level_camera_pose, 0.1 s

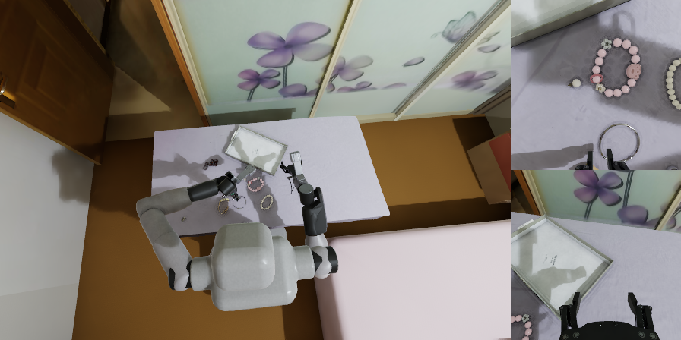R 164 1153 434, -16 60 78, 97 -3 23, 70. L -124 1247 280, 1 100 0, 71 0 -70, 20. Camera 1285, -1 95 32, 100 1 0
R541788358484560578597497523070 L469812320501600500571500430020

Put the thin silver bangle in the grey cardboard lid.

L469813321500600501571500430019
